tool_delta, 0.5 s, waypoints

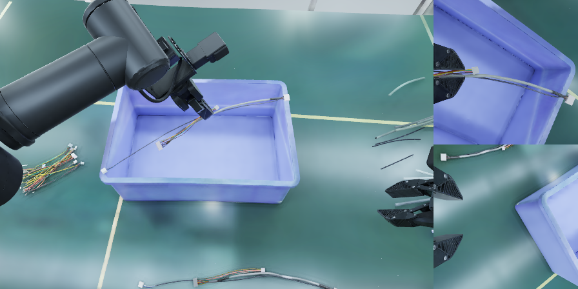R 371 612 189, -36 91 23, 54 0 84, 50. L -25 617 425, 36 91 18, 48 -2 -88, 11. Camera 834, 0 88 47, 100 0 0

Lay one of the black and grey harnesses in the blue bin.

R500500500500500500501 L508477502503500496489
